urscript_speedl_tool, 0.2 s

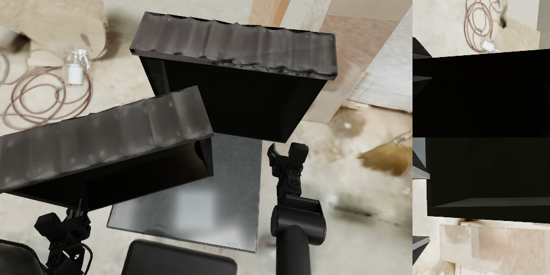R 240 808 306, 17 50 85, 98 1 -21, 70. L -449 809 120, -25 50 83, 96 0 29, 16. Camera 872, -4 92 40, 100 4 0

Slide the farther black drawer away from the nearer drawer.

speedl(in_tool([0.001, 0.012, 0.019, 0.00, 0.00, 0.00]), a=5) # right
rq_move(90) # right
speedl(in_tool([-0.009, -0.009, -0.016, 0.02, 0.02, -0.02]), a=5) # left
rq_move(255) # left
